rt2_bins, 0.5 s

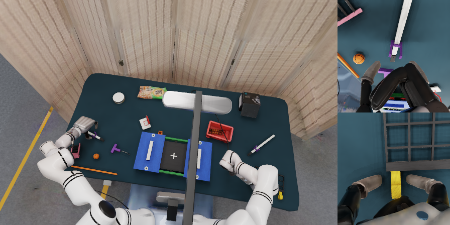R 239 -455 12, 10 -3 -99, -29 -96 0, 37, tips 13 93 123, 5 127 152, -8 77 94, -25 82 78, -43 75 77. L 427 488 76, -16 -40 -90, 98 -20 -8, 57, tips 23 88 127, 44 135 145, 34 76 79, 51 74 70, 61 80 51. Camera 14 26 1205, 46 3 -89, 10 -99 2

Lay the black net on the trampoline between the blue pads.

0 128 127 126 127 128 126 255 129 131 121 128 118 125 128 128 128 128 128 128 128 128 128 128 128 128 128 128 128 95 128 127 129 128 128 128 128 128 128 128 128 128 128 128 128
